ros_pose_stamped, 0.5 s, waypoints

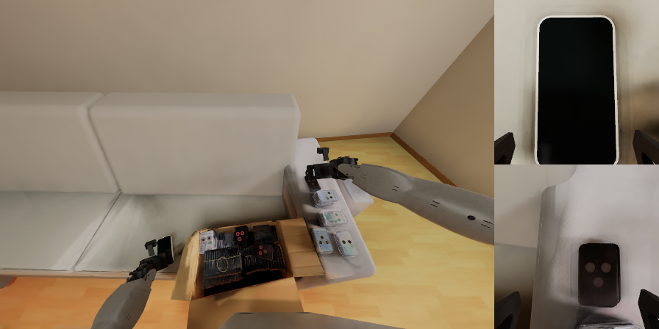R 626 -275 379, 56 7 -82, 12 -99 0, 89. L 328 498 52, 46 18 -87, 36 -93 0, 89. Base. Camera 158 59 971, 66 0 -75, 0 -100 0
right_pose: {position: {x: 0.6255, y: -0.2749, z: 0.3789}, orientation: {x: -0.953, y: -0.057, z: -0.297, w: 0.018}}
right_gripper: {position: 0.0887}
left_pose: {position: {x: 0.3275, y: 0.4982, z: 0.0523}, orientation: {x: -0.950, y: -0.178, z: -0.253, w: 0.050}}
left_gripper: {position: 0.0889}
base: {forward: 0.0000, left: 0.0000, turn_left: 0.000}

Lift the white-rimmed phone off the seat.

right_pose: {position: {x: 0.6255, y: -0.2751, z: 0.3787}, orientation: {x: -0.953, y: -0.057, z: -0.297, w: 0.018}}
right_gripper: {position: 0.0900}
left_pose: {position: {x: 0.3473, y: 0.5030, z: 0.0265}, orientation: {x: -0.949, y: -0.182, z: -0.253, w: 0.051}}
base: {forward: 0.0000, left: 0.0000, turn_left: 0.001}
